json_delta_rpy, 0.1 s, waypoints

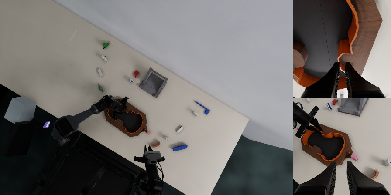R 225 -183 242, 48 46 -75, 42 -87 -27, 17. L 340 60 65, 0 -36 -93, 100 -6 2, 11. Camera 399 -84 1314, 7 5 -100, 50 -86 -1

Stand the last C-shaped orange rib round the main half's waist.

{"right": {"position": {"x": 0.0, "y": -0.1, "z": 0.0}}, "left": {"position": {"x": -4.9, "y": 2.5, "z": 9.3}, "rotation": {"roll": 0.0, "pitch": 1.5, "yaw": 0.4}, "grip": 0.10}}
